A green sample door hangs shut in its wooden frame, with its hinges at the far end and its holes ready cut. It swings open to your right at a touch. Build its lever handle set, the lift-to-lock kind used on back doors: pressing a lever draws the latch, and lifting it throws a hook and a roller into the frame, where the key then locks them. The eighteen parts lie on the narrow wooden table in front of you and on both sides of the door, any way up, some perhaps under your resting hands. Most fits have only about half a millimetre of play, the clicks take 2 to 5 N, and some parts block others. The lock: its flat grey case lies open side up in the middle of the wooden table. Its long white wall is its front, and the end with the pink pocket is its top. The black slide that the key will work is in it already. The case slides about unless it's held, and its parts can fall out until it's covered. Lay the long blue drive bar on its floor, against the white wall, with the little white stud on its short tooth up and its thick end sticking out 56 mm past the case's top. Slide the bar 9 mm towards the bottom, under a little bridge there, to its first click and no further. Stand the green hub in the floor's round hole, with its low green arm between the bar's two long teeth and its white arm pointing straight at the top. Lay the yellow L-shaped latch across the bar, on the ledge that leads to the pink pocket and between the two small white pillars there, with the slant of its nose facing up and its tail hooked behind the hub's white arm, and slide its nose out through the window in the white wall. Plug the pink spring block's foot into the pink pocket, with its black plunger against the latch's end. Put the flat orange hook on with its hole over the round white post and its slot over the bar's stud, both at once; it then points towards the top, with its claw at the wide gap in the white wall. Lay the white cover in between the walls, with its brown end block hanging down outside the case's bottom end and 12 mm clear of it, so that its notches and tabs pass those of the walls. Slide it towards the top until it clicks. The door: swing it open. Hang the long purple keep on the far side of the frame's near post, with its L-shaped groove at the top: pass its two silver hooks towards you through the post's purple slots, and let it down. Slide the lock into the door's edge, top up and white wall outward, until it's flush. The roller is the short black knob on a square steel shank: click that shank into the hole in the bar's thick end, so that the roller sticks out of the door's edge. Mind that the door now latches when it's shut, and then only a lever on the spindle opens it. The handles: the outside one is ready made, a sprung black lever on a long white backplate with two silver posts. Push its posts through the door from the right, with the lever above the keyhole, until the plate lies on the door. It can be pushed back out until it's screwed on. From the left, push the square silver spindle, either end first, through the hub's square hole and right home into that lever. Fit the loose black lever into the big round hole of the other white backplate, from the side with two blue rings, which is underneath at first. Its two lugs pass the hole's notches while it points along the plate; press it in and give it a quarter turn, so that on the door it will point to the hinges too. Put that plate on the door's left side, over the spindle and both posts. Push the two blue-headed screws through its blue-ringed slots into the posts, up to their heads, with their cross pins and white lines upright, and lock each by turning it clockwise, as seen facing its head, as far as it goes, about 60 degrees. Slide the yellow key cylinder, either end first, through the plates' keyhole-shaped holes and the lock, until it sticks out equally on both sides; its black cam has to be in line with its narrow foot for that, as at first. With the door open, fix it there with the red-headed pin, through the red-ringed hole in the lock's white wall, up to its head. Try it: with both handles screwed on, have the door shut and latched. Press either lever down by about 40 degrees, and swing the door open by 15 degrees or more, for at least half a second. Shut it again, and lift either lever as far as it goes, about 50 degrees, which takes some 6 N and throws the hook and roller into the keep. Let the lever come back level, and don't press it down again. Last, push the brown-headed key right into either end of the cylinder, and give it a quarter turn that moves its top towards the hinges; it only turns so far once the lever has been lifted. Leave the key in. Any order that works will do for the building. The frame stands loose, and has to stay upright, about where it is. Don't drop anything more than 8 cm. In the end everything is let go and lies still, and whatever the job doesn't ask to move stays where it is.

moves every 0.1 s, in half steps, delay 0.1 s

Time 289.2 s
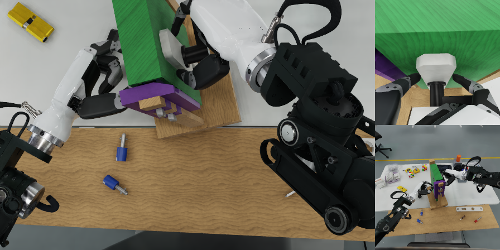C577 R464651290428568490485498599046e543586223 L449657287598509517483505598017e366650197

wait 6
R502498502 L498500500
R504496502 L494500499
R510490501 L488500497
R514486503 L482500496
R534478499500502498500 L459510496500502504500
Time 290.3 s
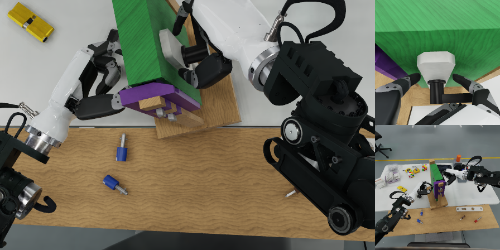C577 R465649290428568490485498599046e545585222 L447657287598509517483505598017e364650196

R554472495502502496500 L437520496503504510500
R546480498 L452518500503502510500
R545504488501504492500 L467526507503504514517
R550524471501504488500 L471534511506508520517
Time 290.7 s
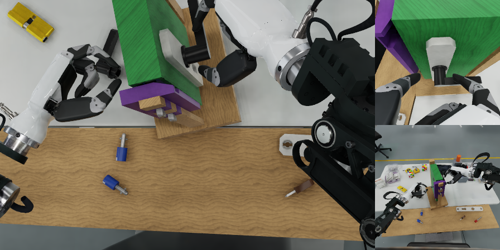C577 R474647289430571491486498599046e550582218 L438660286598515514486501599024e358647195

R557528467501506486500 L465540515508508523510
R559530466501508486500 L467540513508510521505
R557532467501508488500 L467540515506510524500
R557532467501508488500 L467540515506510524500
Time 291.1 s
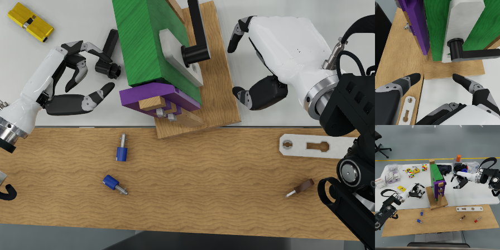C577 R485653282437578495490498599046e555580213 L431669289595531508493494600031e355644199

R557536469501506488500 L469538515508510521500
R557536469501506488500 L467540515508510523500
R555538469501508488500 L467540515508510523500
R554540471499508488500 L467540515506510524500
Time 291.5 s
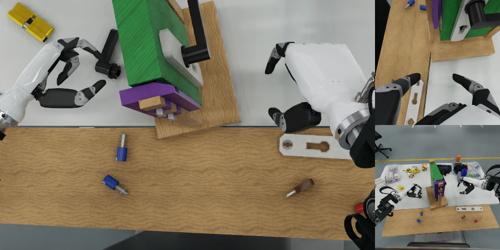C577 R497660276445583499494497600046e559580207 L425677292589545504502487599031e353641204

R554542471499506488500 L469540513506510524500
R554542473501506488500 L469538515508510521500
R554544475501506490500 L467540513508510521500
R554548475499506490500e514520481 L465540515506508524500
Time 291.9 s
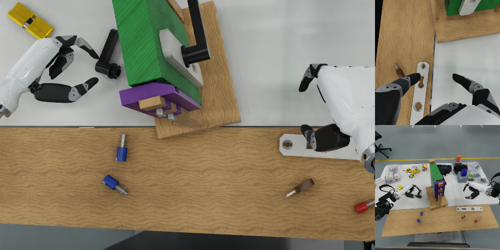C577 R507669271452588502498497600046e561582204 L420685294581559500513483598031e352638208

R554548475499506490500 L467538515506508524500
R556552475499508490500 L469538515508510523500
R554552475499506490500 L469540515508510523500
R552550477499506490500 L469540515508510521500
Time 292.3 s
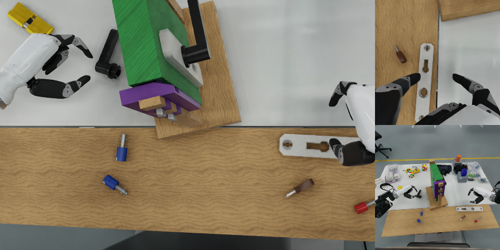C577 R518679266459591504501496600046e563586201 L413693297569572498522481596031e354637213

R554550477499506490500 L493546511505506516500
R554550475499506488500 L513554507503504510500
R552552475499506488500 L524558502501504506500
R548552478501504490500e509536483 L510534501
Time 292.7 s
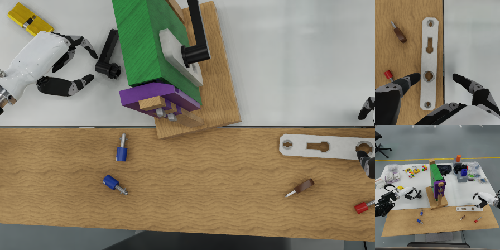C577 R529688262467594506505495600046e564590200 L414704298563578498528480594031e358638216

R544552476499504490500e508538481 L504510500
R547554468495506490500
R532536479497504494500
R511532491
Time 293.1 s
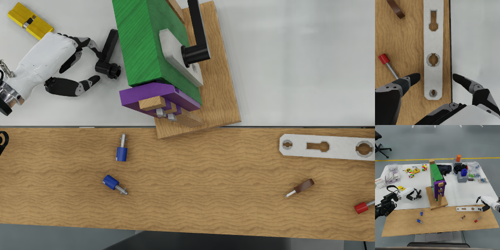C577 R537696259472596507507495600046e565596198 L414705298562578498528480594031e361639218

R501534494
R495532494e499534492
R496526496e501532486
R505530484
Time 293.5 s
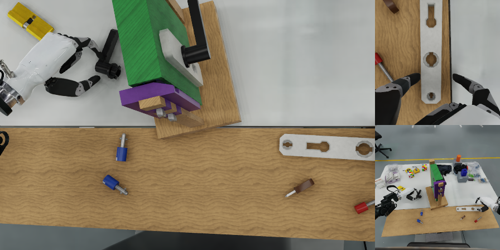C577 R537701259472596508507494600046e564600198 L414705298562578498528480594031e361639218

R501522490498502498500
R498514498
R498514498
R500514498e501520486
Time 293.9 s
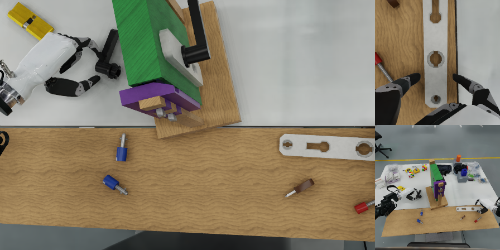C577 R537705258473596508508494600046e564604197 L414705298562578498528480594031e361639218

R498514498e503522484
R505518484
R503510492
hold
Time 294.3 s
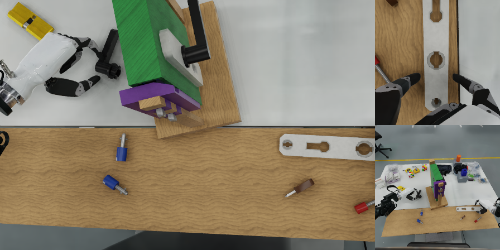C577 R537706258473596508508494600046e564606196 L414705298562578498528480594031e361639218

hold
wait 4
R496508500 L506506499
R494514501 L510510499
R494512501 L512510497
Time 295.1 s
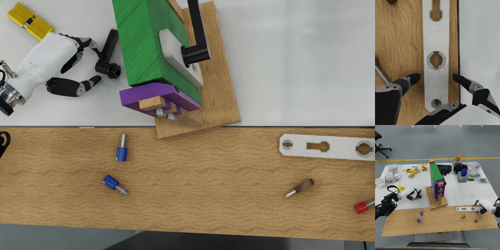C577 R536708258473596507508495600046e564607196 L415706298562578498528480594032e362639218

R496510500 L508510499
R496510500e499518488 L504510500
R496510500e501520486 L504510502
R501520488 L504510502
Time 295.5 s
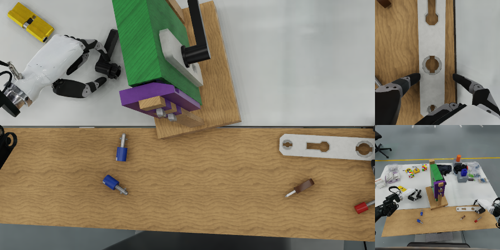C577 R535708260473596509508493599046e563609195 L417708298562578498528480594032e364640218

R500500500500500500500 L500500500
R500500500500500500500 L500500500
R504498504
hold
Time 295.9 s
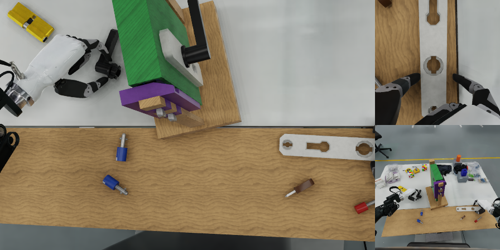C577 R535709260473596508508493599046e563610195 L417709298562578498528480594032e365640219

hold
hold
R502498496 L500502500500500500486
R501494494 L502504500500500500486
